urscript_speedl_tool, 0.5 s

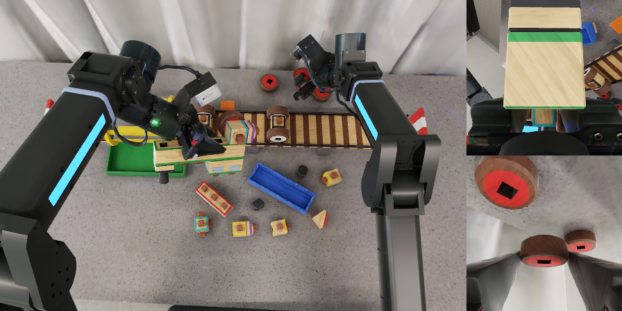R 176 786 495, -39 77 50, -77 2 -64, 51. L -35 574 222, 75 64 -15, -31 55 78, 31. Camera 845, -1 94 33, 100 1 0

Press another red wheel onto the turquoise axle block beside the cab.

speedl(in_tool([-0.043, 0.051, -0.107, -0.01, -0.13, -0.25]), a=5) # right
rq_move(222) # right
speedl(in_tool([0.000, 0.000, 0.000, 0.00, 0.00, 0.00]), a=5) # left
rq_move(255) # left
